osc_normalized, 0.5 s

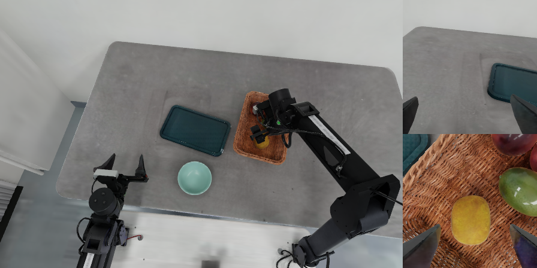R 390 -172 107, 23 8 -97, 50 -87 5, 68. L 240 299 126, 97 1 -22, 3 -100 9, 91. Camera 33 45 839, 41 2 -91, 9 -100 2

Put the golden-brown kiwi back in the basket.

[-0.052, -0.029, 0.187, 0.000, 0.001, 0.000, -0.51, 0.000, 0.000, 0.000, 0.000, 0.000, 0.000, -1.00]
